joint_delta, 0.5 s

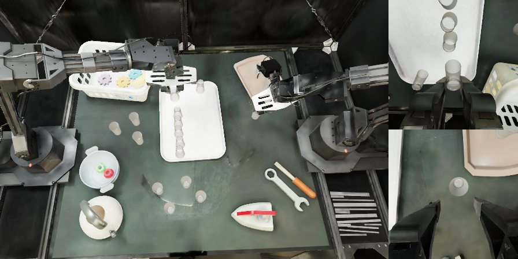R joints -12 -23 53 -20 50 74, 107 -250 99, 28 13 -95, 26 -96 -6, 52. L joints 17 21 -4 14 69 -76, 178 41 108, 21 -3 -98, 1 100 -2, 25. Camera -295 -3 842, 41 -2 -91, -5 -100 0

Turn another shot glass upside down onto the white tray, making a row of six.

R514540493479507530501 L506535460479528491494
